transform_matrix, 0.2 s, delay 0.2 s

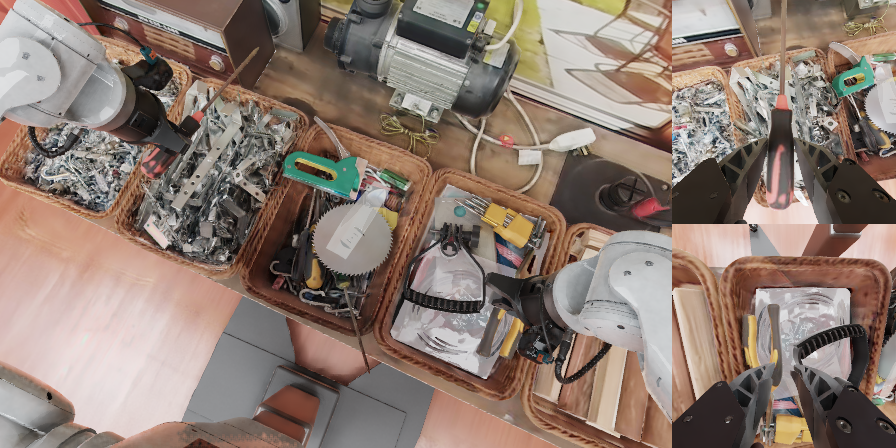R 355 -247 118, -2 13 -99, 6 99 13, 25. L 371 312 187, 25 -5 -97, -20 -98 0, 29. Camera 185 -38 779, 26 12 -96, 41 -91 0
right matrix: -0.998 0.056 -0.015 0.355 0.054 0.990 0.129 -0.247 0.022 0.128 -0.992 0.118; gripper: 0.025
left matrix: 0.948 -0.196 0.251 0.371 -0.190 -0.981 -0.049 0.312 0.256 -0.001 -0.967 0.187; gripper: 0.029

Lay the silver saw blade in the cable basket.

right matrix: -0.934 0.343 0.100 0.341 0.357 0.913 0.198 -0.188 -0.024 0.220 -0.975 0.152; gripper: 0.028
left gripper: 0.000
